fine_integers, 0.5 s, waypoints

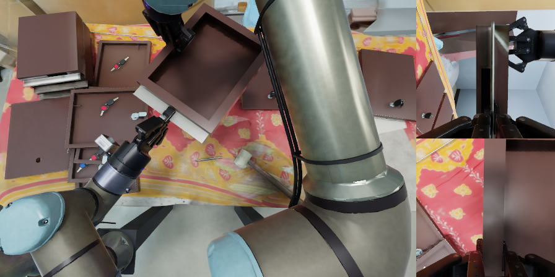R 648 62 331, 0 1 -100, -57 -82 0, 23. L 463 64 332, 81 -58 -3, 2 -3 100, 5. Camera 325 -34 730, 19 0 -98, 2 -100 0
64758,6178,33120,-29919,9384,76,2285,46314,6417,33215,14740,7515,7373,459

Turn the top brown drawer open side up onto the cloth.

64905,5956,33181,-29911,9427,11,1,46342,6445,33167,14667,7558,7333,4025
